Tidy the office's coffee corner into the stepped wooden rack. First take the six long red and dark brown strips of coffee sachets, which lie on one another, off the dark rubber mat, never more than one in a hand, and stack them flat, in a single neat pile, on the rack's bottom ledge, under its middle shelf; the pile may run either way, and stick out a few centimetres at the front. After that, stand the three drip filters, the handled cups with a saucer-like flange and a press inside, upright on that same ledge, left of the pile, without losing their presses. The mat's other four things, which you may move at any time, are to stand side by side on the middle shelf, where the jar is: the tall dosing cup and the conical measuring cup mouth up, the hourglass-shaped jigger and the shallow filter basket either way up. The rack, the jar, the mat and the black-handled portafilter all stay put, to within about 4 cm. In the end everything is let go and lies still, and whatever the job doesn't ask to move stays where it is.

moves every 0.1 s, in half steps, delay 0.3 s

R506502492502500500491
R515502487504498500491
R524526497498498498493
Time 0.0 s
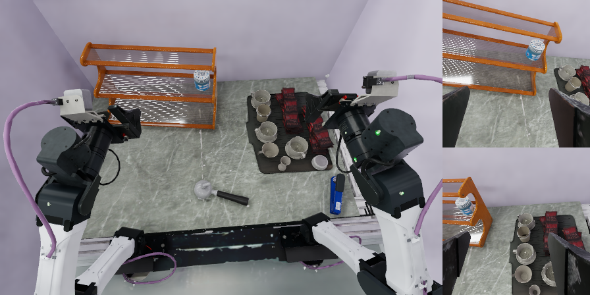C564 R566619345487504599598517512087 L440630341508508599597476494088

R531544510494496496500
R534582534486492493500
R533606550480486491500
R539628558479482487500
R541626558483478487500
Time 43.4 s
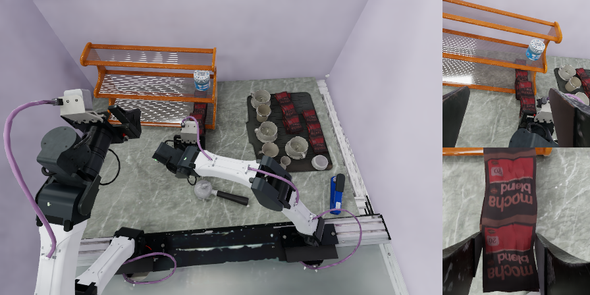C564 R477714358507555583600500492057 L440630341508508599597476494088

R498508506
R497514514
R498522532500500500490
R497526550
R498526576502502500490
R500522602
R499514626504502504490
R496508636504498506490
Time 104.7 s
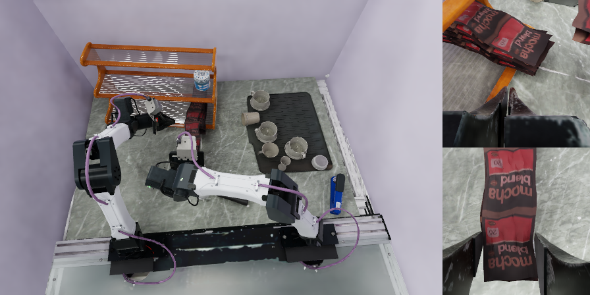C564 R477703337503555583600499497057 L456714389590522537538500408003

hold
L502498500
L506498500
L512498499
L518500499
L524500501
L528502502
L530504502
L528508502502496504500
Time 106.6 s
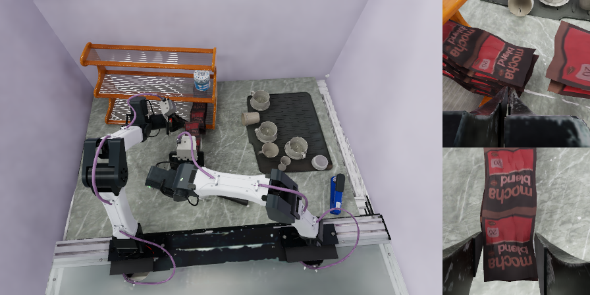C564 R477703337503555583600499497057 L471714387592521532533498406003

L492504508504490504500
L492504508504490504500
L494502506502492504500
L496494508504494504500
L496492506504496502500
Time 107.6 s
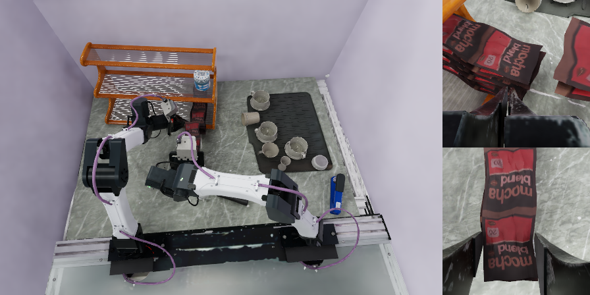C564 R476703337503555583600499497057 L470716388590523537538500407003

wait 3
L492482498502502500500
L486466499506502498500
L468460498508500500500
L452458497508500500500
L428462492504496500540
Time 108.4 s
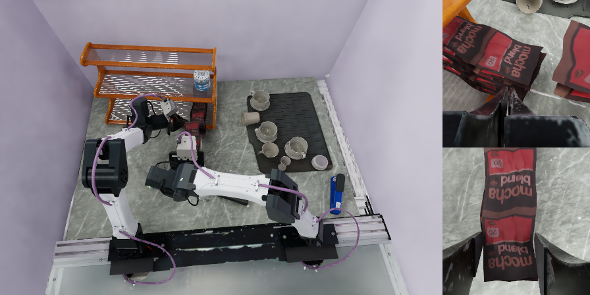C564 R476703337503555583600500497057 L470713388590522538538501408003

L413466485500494500540
R502502504 L401456474500488498540
R502504508 L394446464500484498540
R501508518500502500490 L391436452500478498540
R500514528 L391436442498474498528
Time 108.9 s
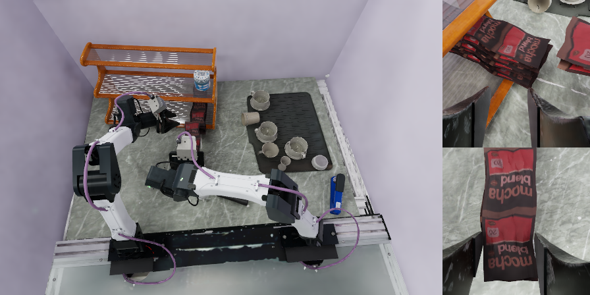C564 R476703337503555583600500497057 L453705387586522546547503412052

R503520546496502500490 L401444438494474496508
R504526560 L409454443494474496500
R504532570494502500490 L427468452492478496500
R502536574492502500490 L440480456490482493500
R498540574492500500490 L460500470486488491500
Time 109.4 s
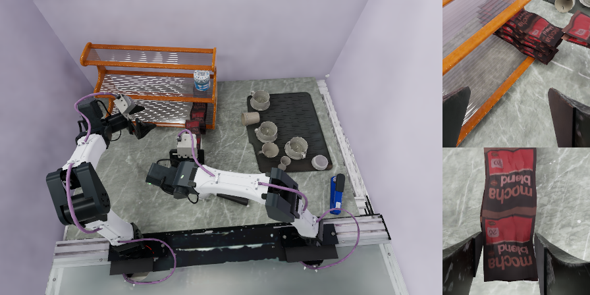C564 R477703341504555583600499496057 L433691379575521563563508423087

R494536576492498502490 L471516478482492491500
R487520579494496506490 L487524485484498491500
R483506581498496508490 L497524490486500491500
R481498585500494508490 L498518496490502493500
R481500585500494508490 L500516498492502494500
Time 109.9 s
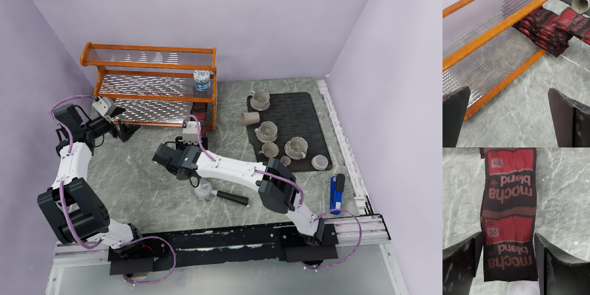C564 R480710355509558581600495492057 L423687374568522570571505429087

R483502585500492506490 L500516498492502494500
R483502585500494506490 L498516498494502496500
R485500585500494506490 L500514498494502496500
R483498585500494508490 L500514500494502496500
R485498583500492508490 L502510500
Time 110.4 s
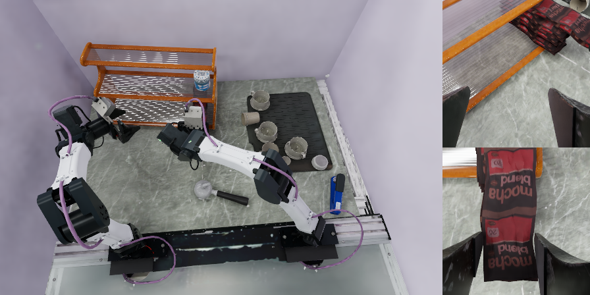C564 R481710371509559580600496491057 L423687374568522570571504430087

R485498581500492508490
R486500573500492506490 L500496502
R484500567500492506490 L500492502
R487504551500492506490 L498492502
R490506539498492504490 L498494502
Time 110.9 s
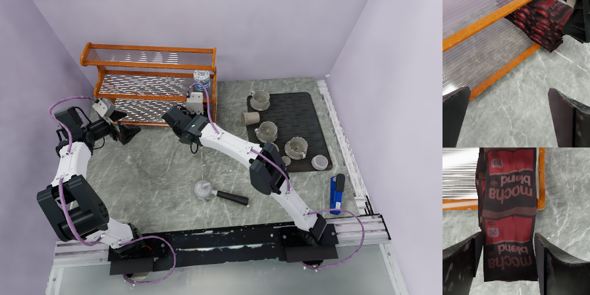C564 R480710386509559581600497491057 L423690373569523568571499429087

R494508528498494504490 L498494504
R491506523500494506490 L498494504
R493506516498494504490 L498494504
R491506512498494504490 L498494502
R489504511498494506490
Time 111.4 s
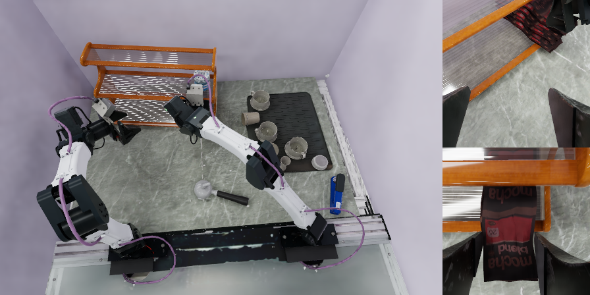C564 R480711393508558581600498492057 L423690373569523568570499429087

R491506510498496506490
R491504510498496506490
R494504508498496504490
R494506506
R494506502
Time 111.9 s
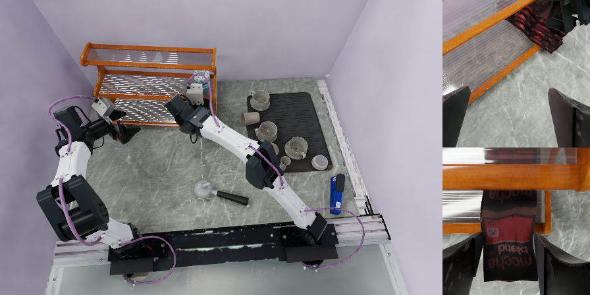C564 R479711394506558581600499493057 L423689374569523568570500429087

R494506500
R494504500
R496504498
R498504498
R498504498
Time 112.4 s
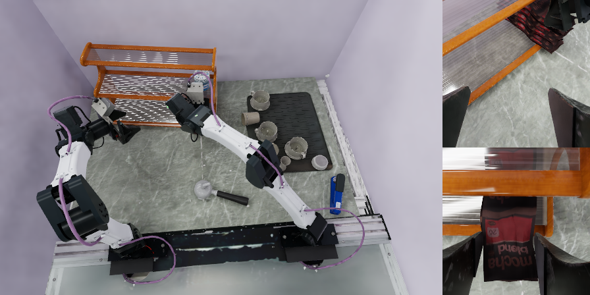C564 R479711395505559581600500494057 L423689374569523569570500429087

R500504498
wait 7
R500502498500500500532 L502500500
R500504498500500500532
R500502498500500500528
hold
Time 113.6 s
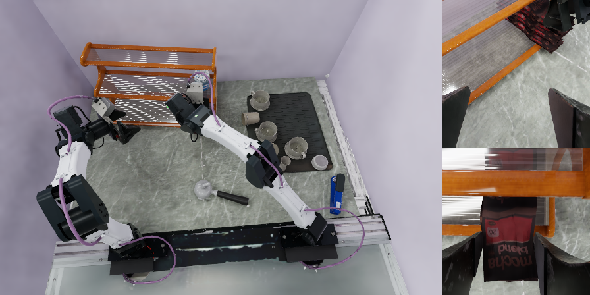C564 R479711395505559581600500494059 L423689374569523569570500429087

R500486500
R500480500504500502500
R500464496506500504500
R500450494506500506500
R503440488506500506500
R503426486508502508500
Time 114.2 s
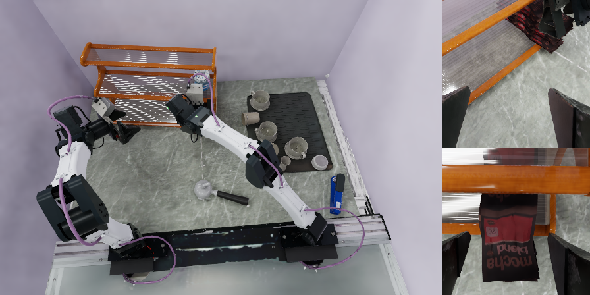C564 R479714395505560580600499495087 L423689374569523569570500429087

R503420476508502506500
R506418468506502506500
R507422452
R507428440
R508428430
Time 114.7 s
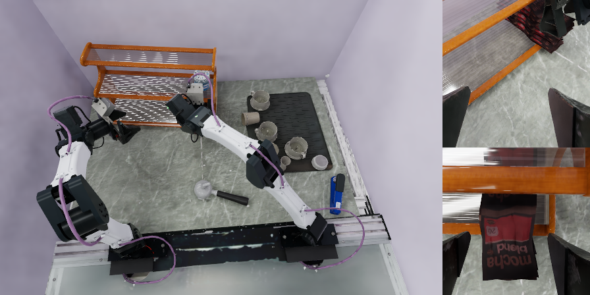C564 R479710394504559581600500495087 L423689374569523569570500429087

R510424426504506502500
R515420423504508502500 L500490496504500502500
R523418419506508502500 L502478494506500502500
R539422420504510500500 L512480493506500502500
R555426421504510500500 L523488491504502502500
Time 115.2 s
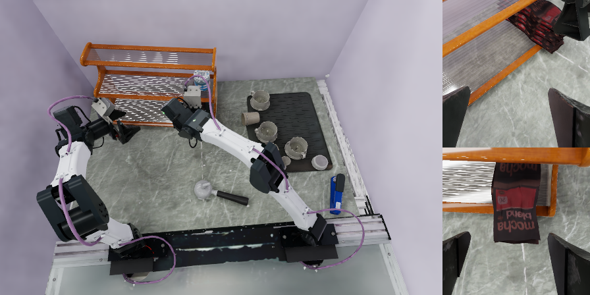C564 R476704383501560580600501498087 L423689374569522569570501429087

R578428430504510502500 L547506491498504502500
R600438438502512502500 L571526488494506500500
R627448447500512504500 L603538484490506499500
R637452458500510508500 L621540481490506501500
R653466459498508508493 L639544484488504503500
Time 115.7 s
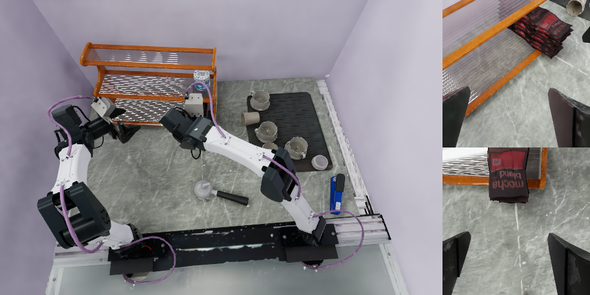C564 R486697366503563577600498497087 L431686371571521567567505426087

R662472467495508512493 L649548487488504505500
R666478468493506512494 L653552487488502505500
R665484462489504509500 L651554489488500507500
R663488457488502507500 L649548489490496507500
R661494451486500505500 L649544493494496508500
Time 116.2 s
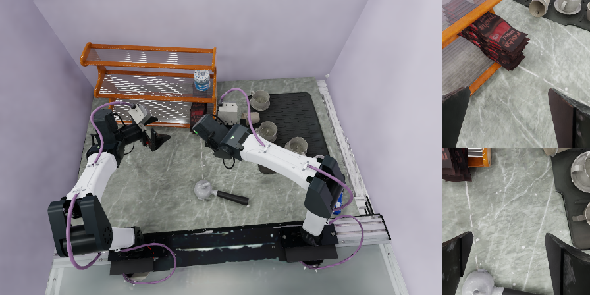C564 R515695358506567574600499492081 L459693366579526556558501419087

R663502447486498503500 L651552495494494508500
R664506443484496501500 L651564495492494508500
R661516445482492497500 L650568497492492508500
R659524451478490495500 L650558501496492508500
R654546463474488494500 L652542509500490504500
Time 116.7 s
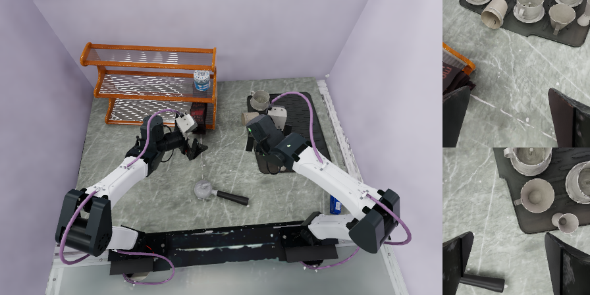C564 R548693350507571570599504486080 L493700358583532546549500413087

R650562473470486494500 L655530517504490500500
R639574486472482496500 L643526520506488498500
R628574501480478501500 L631530522506488498500
R607568518490476503500 L603528526506488498500
R592564531496476504500 L584522529506488498500
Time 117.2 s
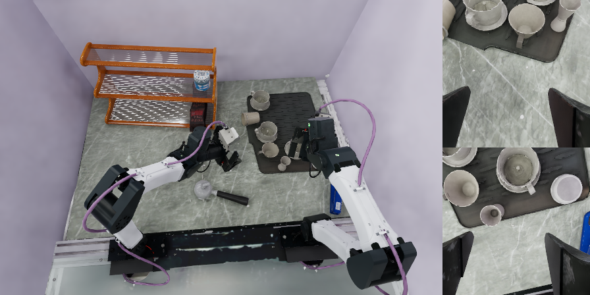C564 R586702344513581557598500478080 L526713352583539540544498410087

R566552536502476502500 L558512531506488496500
R550542537506478500500 L542504531506490496500
R528528532510482501500 L525500525504490496500
R514518527510486501500 L517498521504492496500
R505508520508490500500 L513500517504492496500
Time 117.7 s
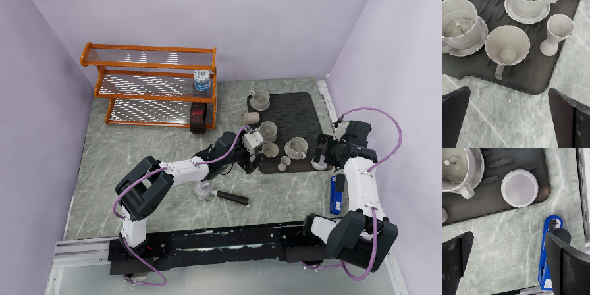C564 R604714346509585551598500483080 L539717354582539542546499411087

R499502514506494500500 L513502515504494496500
R500500508 L513502513504494498500
R498500504 L511504513502494498500
R496500502 L509504511
R496502502 L506500506
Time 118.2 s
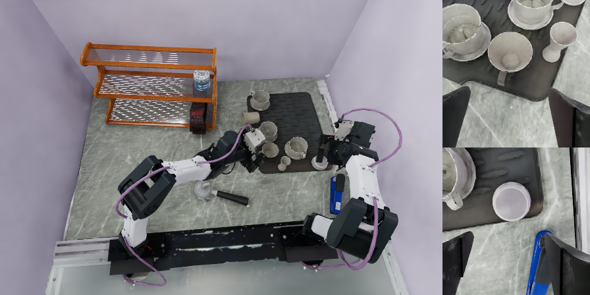C564 R606716349507583555599499488080 L540717355582538544548499412087

L504496506
L502494502
L502496500
hold
hold
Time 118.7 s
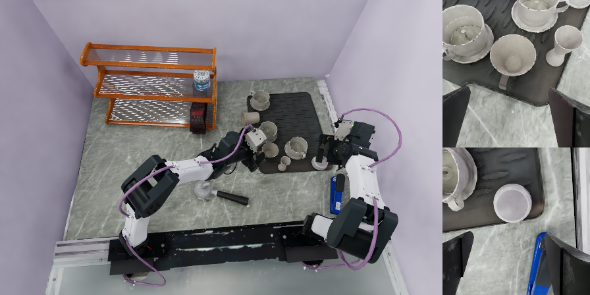C564 R606716349506583555599500488080 L541717357581537546549500413087

hold
R502508500 L502510500
R502516502 L506516502
R502532506 L516526507
R501542510 L523530509498502502500
R503554516 L535534514
R505560520 L541536518
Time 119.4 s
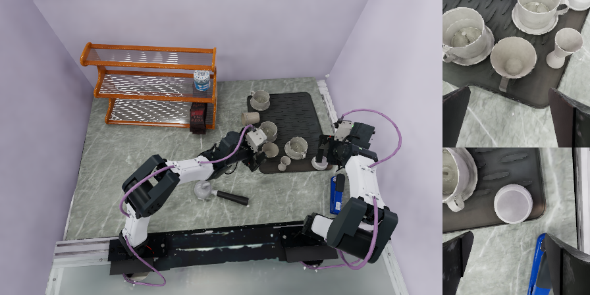C564 R606718349506583555599501488080 L542719357581537546549499413087

R504560526 L547538521
R506556528 L547540523
R506542530508500498500 L541536520
R506528528508500496500 L537528520
R505514524508500496500 L529518518502500498500
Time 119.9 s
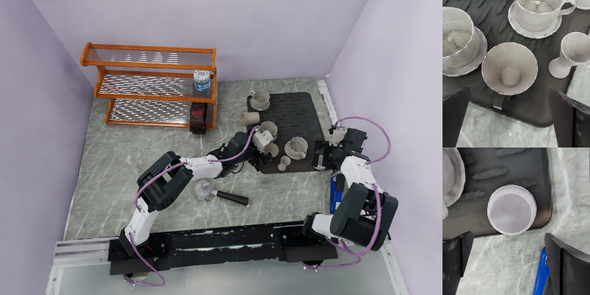C564 R606732350504585552599502488080 L550727360581538544548499412087

R501506520508500498500 L525510515
R499500514 L513504511
R497500510 L506500506
R496500506
R496500504
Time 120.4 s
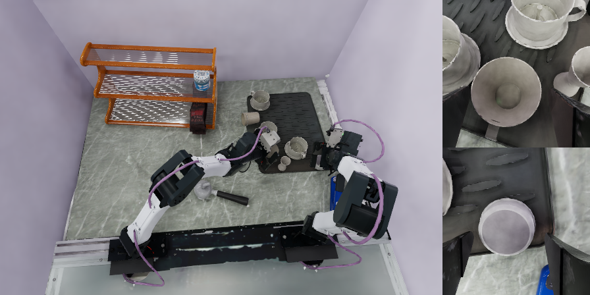C564 R607736352505583555599501489080 L556731364581537544548499412087

R494502502
R496502502
R496502502
hold
hold
hold
